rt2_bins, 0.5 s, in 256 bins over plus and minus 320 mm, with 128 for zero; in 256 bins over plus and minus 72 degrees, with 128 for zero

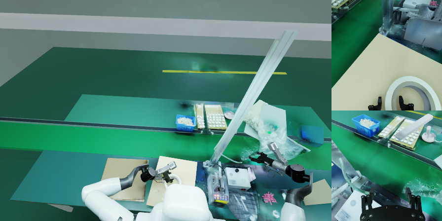R 459 -532 279, 68 40 -61, 50 -86 -1, 71. L 338 48 98, 27 -59 -76, -91 -42 0, 42. Camera -56 70 1248, 68 4 -73, 7 -100 1

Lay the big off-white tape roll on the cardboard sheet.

0 128 128 128 128 128 128 0 126 133 138 128 128 128 88
